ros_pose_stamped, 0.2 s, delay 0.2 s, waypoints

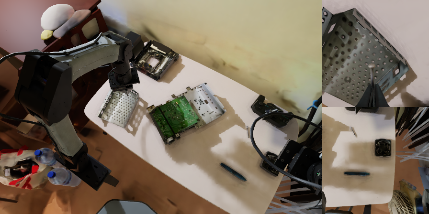R 275 -290 308, 45 0 -89, 2 -100 1, 98. L 303 260 74, -5 -1 -100, 75 -66 -3, 3. Camera 34 -71 789, 36 23 -90, 54 -84 0
right_pose: {position: {x: 0.2750, y: -0.2903, z: 0.3085}, orientation: {x: 0.973, y: 0.009, z: 0.230, w: 0.003}}
right_gripper: {position: 0.0982}
left_pose: {position: {x: 0.3030, y: 0.2595, z: 0.0740}, orientation: {x: -0.912, y: -0.410, z: 0.025, w: 0.007}}
left_gripper: {position: 0.0029}

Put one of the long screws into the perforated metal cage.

right_pose: {position: {x: 0.2751, y: -0.2903, z: 0.3086}, orientation: {x: 0.973, y: 0.009, z: 0.230, w: 0.003}}
left_pose: {position: {x: 0.2887, y: 0.2821, z: 0.0536}, orientation: {x: -0.918, y: -0.397, z: 0.008, w: 0.005}}
left_gripper: {position: 0.0000}
